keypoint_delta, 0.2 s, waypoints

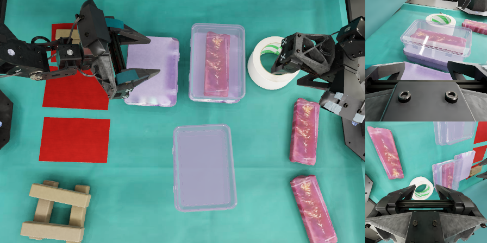R 226 565 213, -39 92 -1, -90 -38 21, 63. L -51 565 254, 88 40 25, 28 -3 -96, 65. Camera 680, 3 98 21, 100 -3 0

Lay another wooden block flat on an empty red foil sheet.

R504500477533502495518517496 L487489475489524482491529491
